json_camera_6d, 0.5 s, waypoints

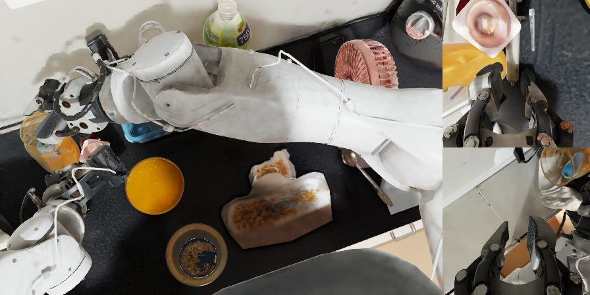R -270 -44 699, -88 14 46, 43 68 60, 25. L -279 61 903, -14 -37 92, 53 76 38, 22. Camera 896, 0 -33 -94
{"right": {"position": [-0.270, -0.044, 0.699], "rotation": [0.222, -0.723, 0.654, 0.425, 0.676, 0.602], "gripper": 0.025}, "left": {"position": [-0.279, 0.061, 0.903], "rotation": [0.839, -0.537, -0.088, 0.526, 0.759, 0.383], "gripper": 0.022}}

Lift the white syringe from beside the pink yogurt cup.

{"right": {"position": [-0.270, -0.044, 0.699], "rotation": [0.222, -0.723, 0.654, 0.425, 0.676, 0.603], "gripper": 0.026}, "left": {"position": [-0.279, 0.062, 0.908], "rotation": [0.839, -0.537, -0.086, 0.527, 0.762, 0.376], "gripper": 0.022}}
